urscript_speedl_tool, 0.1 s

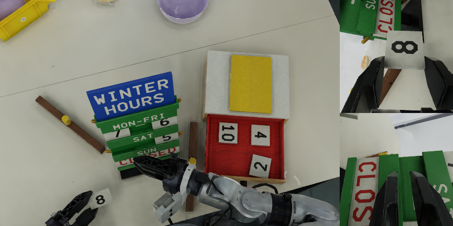R -61 801 160, -93 12 35, -3 -96 28, 14. L -163 860 90, 62 30 72, 13 87 -48, 41. Camera 939, 0 95 31, 100 0 0

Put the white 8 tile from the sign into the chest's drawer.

speedl(in_tool([0.057, -0.094, 0.072, 0.18, 0.26, 0.46]), a=5) # right
rq_move(162) # right
speedl(in_tool([-0.004, 0.065, -0.029, -0.20, -0.19, -0.43]), a=5) # left
rq_move(255) # left
